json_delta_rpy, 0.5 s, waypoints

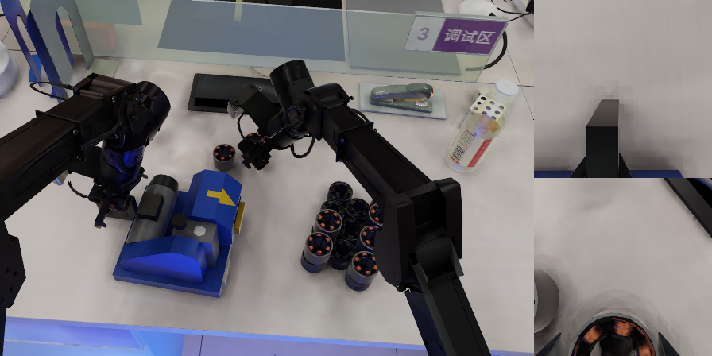R 566 -26 21, 33 43 -84, 77 -63 -2, 55. L 420 211 59, 6 30 -95, 98 -19 0, 14. Camera 3 -2 715, 58 -5 -82, -3 -100 4

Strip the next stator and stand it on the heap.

{"right": {"position": {"x": 1.8, "y": -0.6, "z": -2.1}, "rotation": {"roll": 0.0, "pitch": -0.9, "yaw": -0.6}, "grip": 0.32}, "left": {"position": {"x": -3.8, "y": -11.1, "z": -3.6}, "rotation": {"roll": -2.3, "pitch": 1.1, "yaw": -0.5}, "grip": 0.00}}
